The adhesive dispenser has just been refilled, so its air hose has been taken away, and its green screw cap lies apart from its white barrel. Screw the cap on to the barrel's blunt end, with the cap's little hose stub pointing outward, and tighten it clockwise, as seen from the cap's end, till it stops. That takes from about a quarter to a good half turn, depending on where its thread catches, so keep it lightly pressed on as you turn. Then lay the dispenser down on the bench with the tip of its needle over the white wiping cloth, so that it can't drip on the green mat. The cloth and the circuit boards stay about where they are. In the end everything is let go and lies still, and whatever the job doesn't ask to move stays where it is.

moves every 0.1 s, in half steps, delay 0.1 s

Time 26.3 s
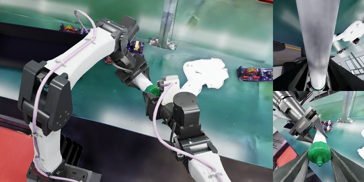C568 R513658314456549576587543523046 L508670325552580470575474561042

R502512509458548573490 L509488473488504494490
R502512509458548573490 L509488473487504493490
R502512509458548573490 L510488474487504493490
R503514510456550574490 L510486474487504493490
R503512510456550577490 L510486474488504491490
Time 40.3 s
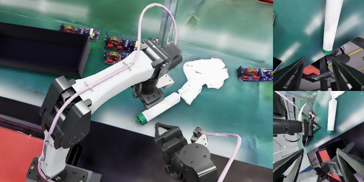C568 R519649277464560571533579449079 L506675314491599494555500416066

L464488500
L467486503
L470488503
L472490504
L472490504
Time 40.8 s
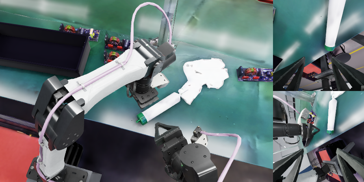C568 R519649277464560571533579449079 L502674314491599493554499416066

L478492504
L482492503
L487492503
L487494500
L487494500
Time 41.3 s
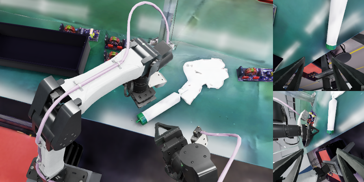C568 R519649277464560571533579449079 L500674315491599493554499416066

L488494501
L494494502
hold
hold
hold
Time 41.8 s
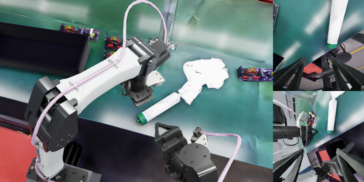C568 R519649277464560571533579449079 L499672315492599494554499416066

hold
hold
hold
hold
hold
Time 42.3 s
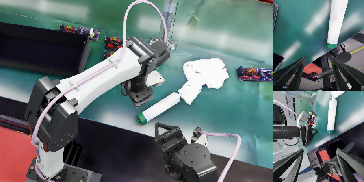C568 R519649277464560571533579449079 L499673315492599494554499416066

hold
hold
hold
hold
hold
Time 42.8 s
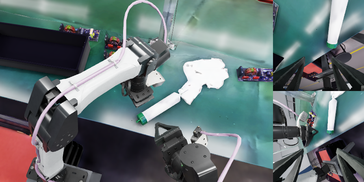C568 R519649277464560571533579449079 L499673315492599494554499416066

done
